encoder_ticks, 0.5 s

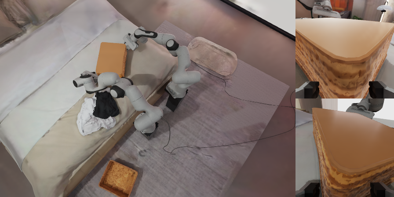R joints -14 -59 -144 -73 -87 95 163, -750 -227 597, -14 80 -59, 97 24 9, 64. L joints 136 82 62 -67 0 126 -58, -779 231 575, -20 -86 -47, -98 18 9, 63. Camera 184 -469 2010, -24 26 -94, 74 67 0
1890,1377,415,1216,1059,3131,3904,64,3595,2977,2754,1287,2050,3478,1383,63

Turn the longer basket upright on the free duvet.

1851,1394,413,1180,1049,3176,3900,66,3598,2970,2761,1239,2064,3527,1387,65
